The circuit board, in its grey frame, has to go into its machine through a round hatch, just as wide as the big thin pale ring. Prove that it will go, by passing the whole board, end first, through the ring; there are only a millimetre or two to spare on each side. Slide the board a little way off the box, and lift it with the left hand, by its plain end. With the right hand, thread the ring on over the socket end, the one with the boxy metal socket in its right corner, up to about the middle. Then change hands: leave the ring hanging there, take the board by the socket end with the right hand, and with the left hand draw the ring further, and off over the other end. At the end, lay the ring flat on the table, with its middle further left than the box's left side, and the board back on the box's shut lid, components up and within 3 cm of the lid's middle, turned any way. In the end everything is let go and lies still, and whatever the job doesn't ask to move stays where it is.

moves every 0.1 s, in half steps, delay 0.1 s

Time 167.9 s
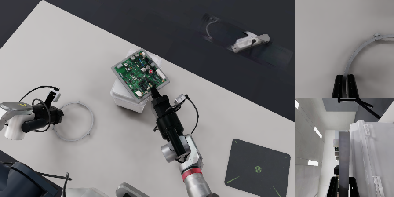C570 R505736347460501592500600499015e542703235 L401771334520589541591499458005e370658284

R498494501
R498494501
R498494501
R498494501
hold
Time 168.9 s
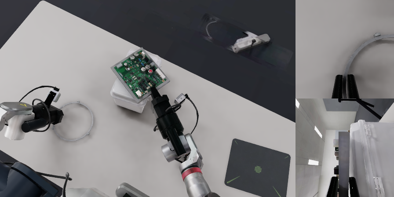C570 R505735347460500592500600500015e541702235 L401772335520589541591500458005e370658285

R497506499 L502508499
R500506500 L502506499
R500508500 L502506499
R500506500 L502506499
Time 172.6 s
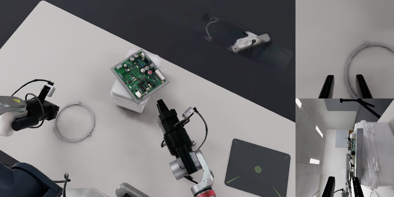C570 R511729331459500591500600500025e555707216 L400758335520589542591500458034e370644285

hold
hold
hold
hold
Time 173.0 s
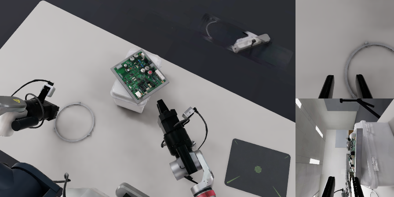C570 R511730331459500591500600500025e555707216 L400758335520589542591499458034e370644285

hold
hold
hold
hold
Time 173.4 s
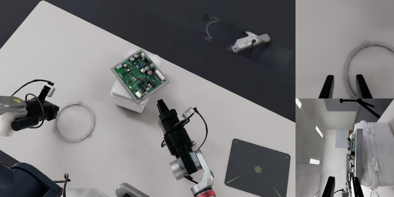C570 R511729331459500591500600500025e555707216 L400758335520589542591499458034e370644285

hold
hold
hold
hold
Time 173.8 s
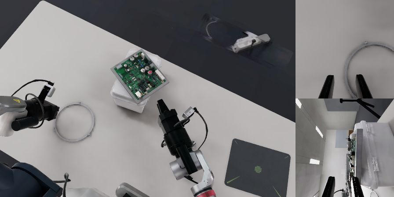C570 R511729331459500591500600500025e555707216 L400758335520589542591499458034e370644285

done
